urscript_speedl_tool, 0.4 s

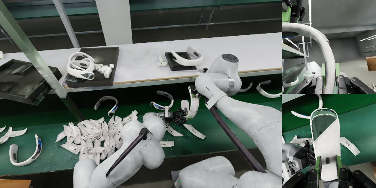R 344 672 545, -8 98 20, 98 11 -14, 32. L 315 796 465, 86 -46 -21, -16 13 -98, 20. Camera 1073, -2 76 64, 100 3 0

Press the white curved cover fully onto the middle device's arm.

speedl(in_tool([-0.001, -0.001, -0.087, 0.00, 0.00, 0.00]), a=5) # right
rq_move(161) # right
speedl(in_tool([0.001, -0.001, -0.002, 0.00, -0.01, 0.00]), a=5) # left
rq_move(254) # left
